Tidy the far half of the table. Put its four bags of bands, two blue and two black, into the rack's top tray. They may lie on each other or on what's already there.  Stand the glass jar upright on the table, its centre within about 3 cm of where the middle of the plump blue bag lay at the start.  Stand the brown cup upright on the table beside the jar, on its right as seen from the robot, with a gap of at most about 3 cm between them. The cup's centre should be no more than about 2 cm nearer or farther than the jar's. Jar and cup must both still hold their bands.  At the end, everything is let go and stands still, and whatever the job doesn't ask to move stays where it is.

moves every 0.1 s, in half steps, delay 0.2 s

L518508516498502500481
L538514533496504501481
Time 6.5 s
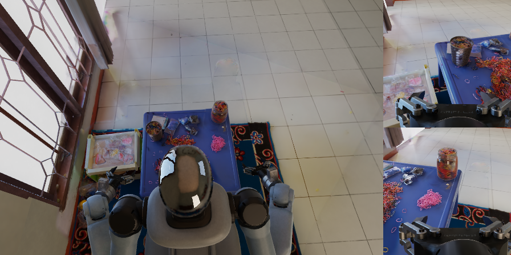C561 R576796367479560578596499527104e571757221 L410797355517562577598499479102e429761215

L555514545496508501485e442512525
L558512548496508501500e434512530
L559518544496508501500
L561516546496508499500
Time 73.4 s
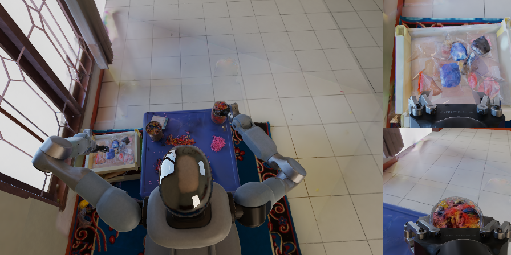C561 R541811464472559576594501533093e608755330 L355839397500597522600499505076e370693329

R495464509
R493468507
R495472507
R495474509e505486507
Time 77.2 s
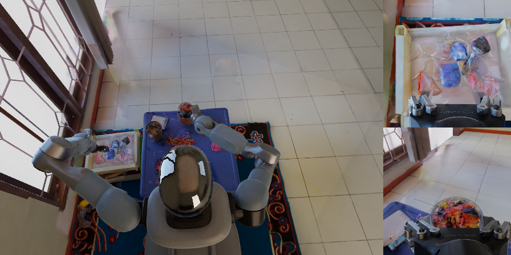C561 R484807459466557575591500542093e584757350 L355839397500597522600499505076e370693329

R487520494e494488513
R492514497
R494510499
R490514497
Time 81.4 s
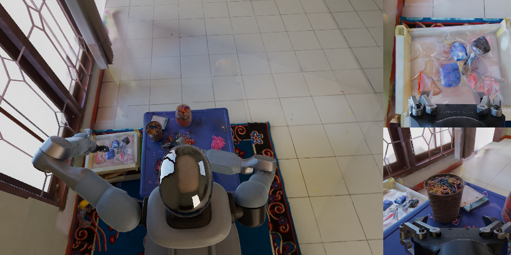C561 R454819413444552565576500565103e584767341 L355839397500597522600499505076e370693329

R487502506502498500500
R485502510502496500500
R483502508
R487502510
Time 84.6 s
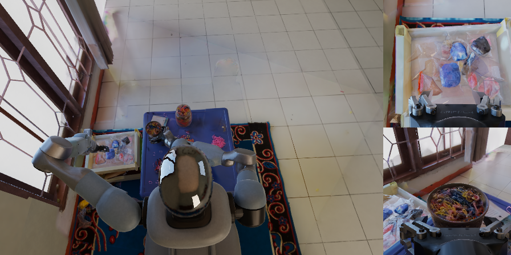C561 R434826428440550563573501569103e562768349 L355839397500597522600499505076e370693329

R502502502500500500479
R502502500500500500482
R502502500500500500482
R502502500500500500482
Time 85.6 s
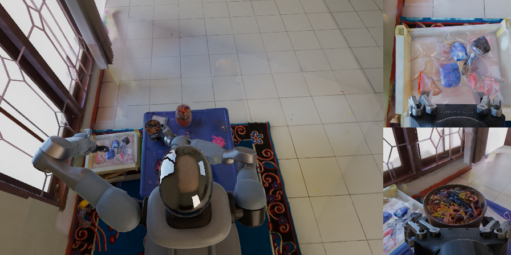C561 R434818429440550563573500569093e563766351 L355839397500597522600499505076e370693329

R500494502e499508494
R500496500
R498494500
R498492502
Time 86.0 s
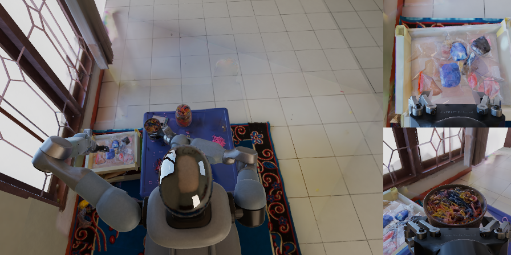C561 R434817429440550563573500569093e563766351 L355839397500597522600499505076e370693329

R500494502
hold
hold
hold
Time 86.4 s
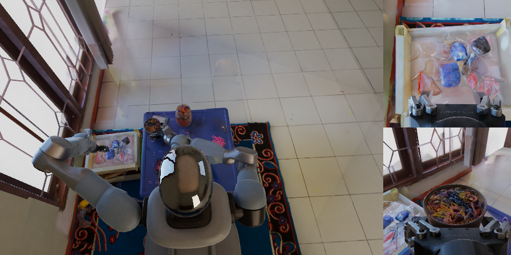C561 R434817429440550563573500569093e565766350 L355839397500597522600499505076e370693329

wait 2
R527500497
R553502493
R568504491
R564500486
R562496486
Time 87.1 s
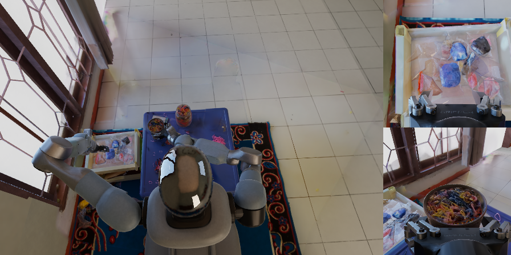C561 R445817428441550563573500568093e573765348 L355839397500597522600499505076e370693329

R566498486e559500467
R564498486e557502465
R566500488
R568498493
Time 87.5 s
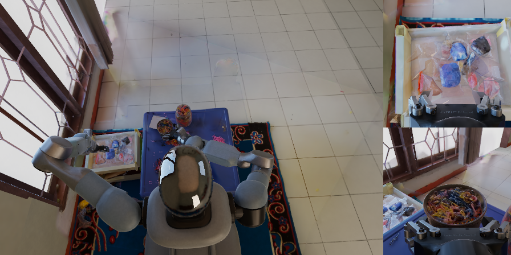C561 R457817426440550563573500569093e584764344 L355839397500597522600499505076e370693329

R567498495
R567500495
R567500497e547490466
R568500501e545490463
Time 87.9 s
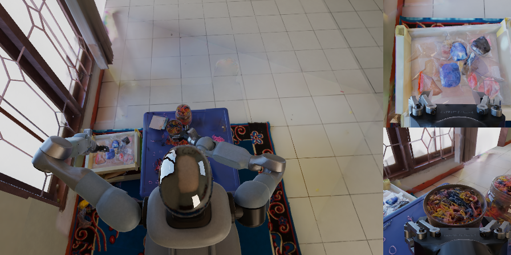C561 R473817426440550563573500569093e596761337 L355839397500597522600499505076e370693329

R568502501
R568500505
R567498509
R568500517
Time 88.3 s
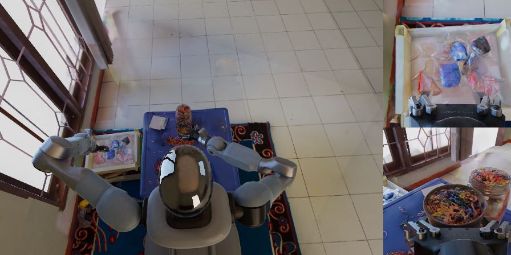C561 R487817426440550563572500569093e605756331 L355839397500597522600499505076e370693329

R568502521
R566506533498502498490e518492482
R565506541e512496487
R558506550
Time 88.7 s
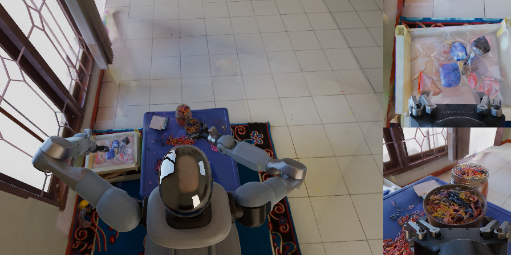C561 R499817431440550562572500569093e610753329 L355839397500597522600499505076e370693329

R557512556
R548510565
R542510568
R525514570
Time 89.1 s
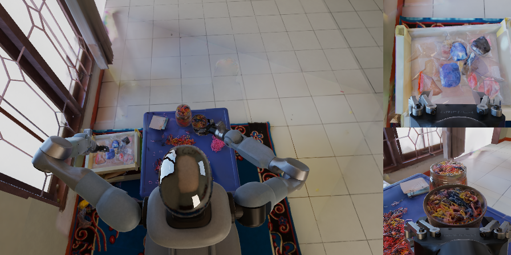C561 R509819441440551562572500569093e609752330 L355839397500597522600499505076e370693329

R517516569
R508510547e474518517
R501512536e474518513
R492516531
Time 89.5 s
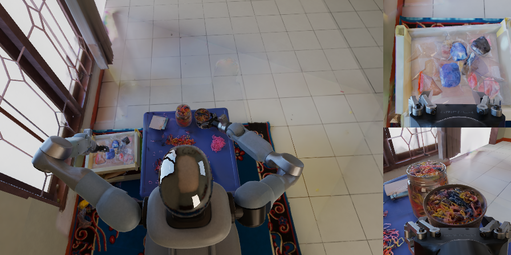C561 R511820452441550563573500569093e605754335 L355839397500597522600499505076e370693329

R490516529
R495508520
R496512512
R495516509
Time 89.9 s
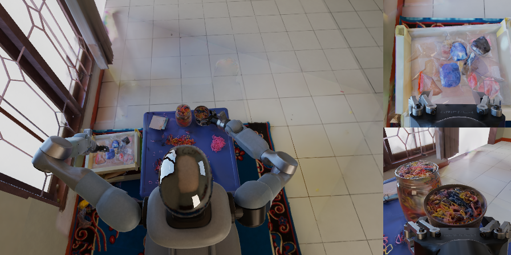C561 R510822457441550563573500568093e601756338 L355839397500597522600499505076e370693329

R493516509
R495514509
R497508506
R498510504
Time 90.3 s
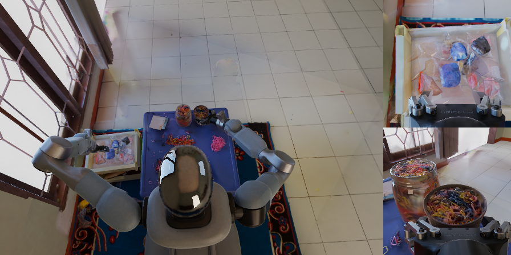C561 R509824459441550563573500568093e598757339 L355839397500597522600499505076e370693329

R498512504
R496516503
R496512501
R498508500500500500514
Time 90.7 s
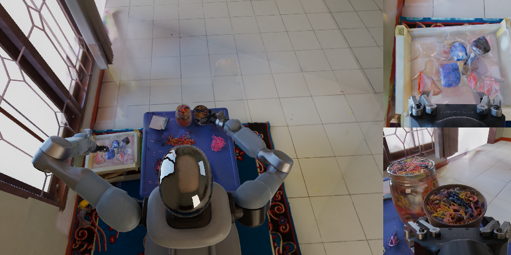C561 R508826460441550563573500568093e597757340 L355839397500597522600499505076e370693329

R500508498500500500511
R500508498498500500509
R501510496
R499508496
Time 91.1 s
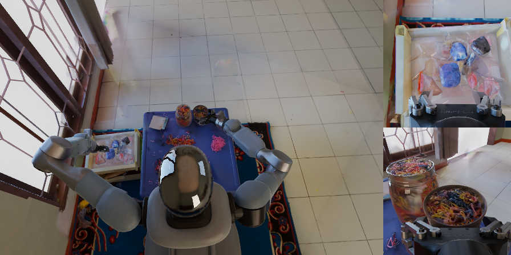C561 R508826460441550563573500568102e597758340 L355839397500597522600499505076e370693329

R498506498
R500506498
hold
hold
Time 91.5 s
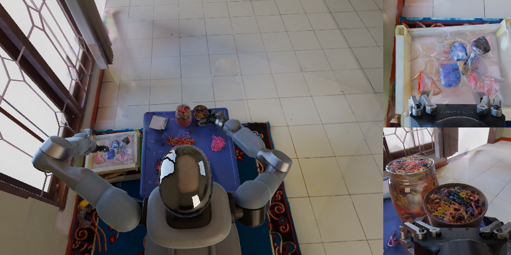C561 R508827460441550563573500568102e597757340 L355839397500597522600499505076e370693329

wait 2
R518494482
R535486464
R546476456
R538464457
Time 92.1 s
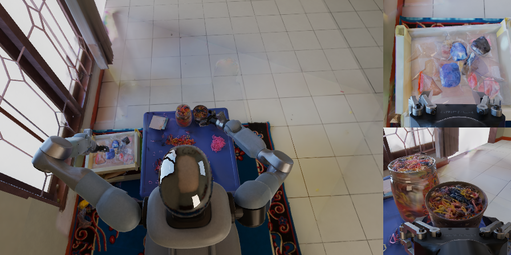C561 R513826455441551563573501568102e602755336 L355839397500597522600499505076e370693329

R540446455
R545434449
R540434455
R529442461e542474455
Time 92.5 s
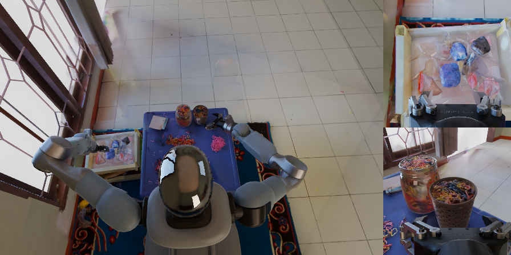C561 R523816446441551563573501568102e612750328 L355839397500597522600499505076e370693329

R511466477e520490472
R501484492
R496494498
R500496500
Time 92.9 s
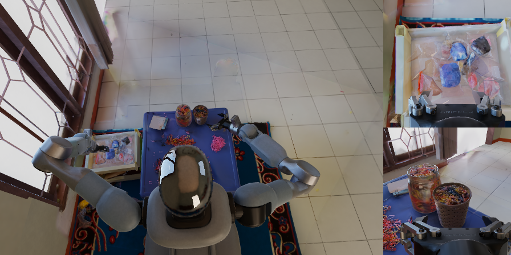C561 R526811442441551563573501569102e618746323 L355839397500597522600499505076e370693329

R500496502
R500496502
R500496502
hold
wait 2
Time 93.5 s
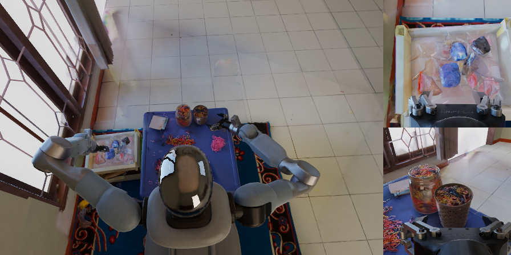C561 R526811442441550563573501569102e618746323 L355839397500597522600499505076e370693329

hold
hold
hold
hold
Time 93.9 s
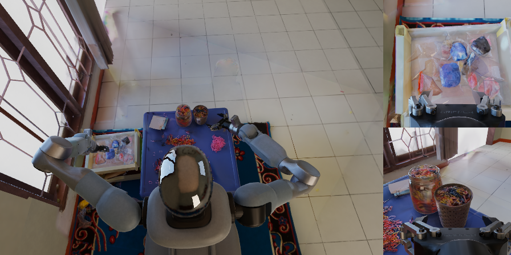C561 R526811442441550563573501568102e618746323 L355839397500597522600499505076e370693329

hold
hold
hold
hold
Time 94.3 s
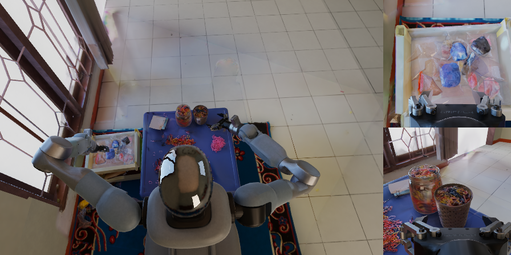C561 R526811442441550563573501568102e618746323 L355839397500597522600499505076e370693329

hold
hold
hold
hold
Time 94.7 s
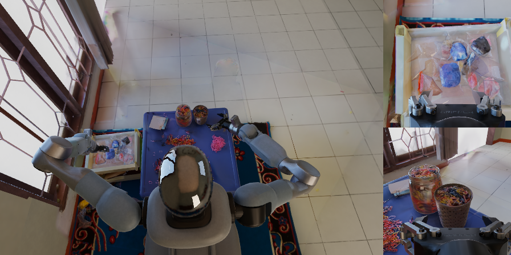C561 R526811442441550563573501568102e618746323 L355839397500597522600499505076e370693329

done
